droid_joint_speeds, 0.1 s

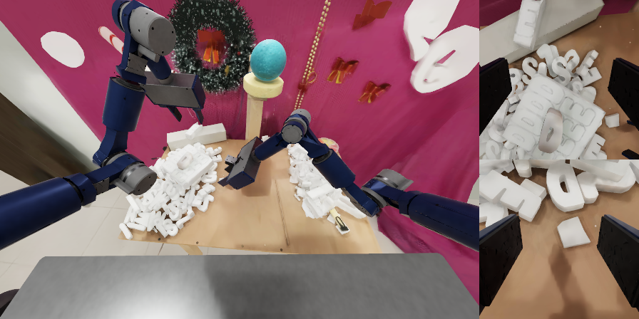R joints -43 90 47 -92 48 89 -12, 465 50 62, 17 57 -81, 95 -32 -2, 55. L joints -152 -110 118 -83 -9 125 -30, 608 172 215, 37 -6 -93, -17 -98 0, 74. Torso joints 281. Base. Head 0 49. Camera 120 2 550, 66 -1 -75, -1 -100 0

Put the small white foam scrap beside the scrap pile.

[-0.17, 0.04, 0.03, 0.02, -0.08, -0.17, -0.37, 0.36, 0.00, 0.00, 0.00, 0.00, 0.00, 0.00, 0.00, 0.13, 0.000, 0.000, 0.000, 0.00, 0.00, 0.00]
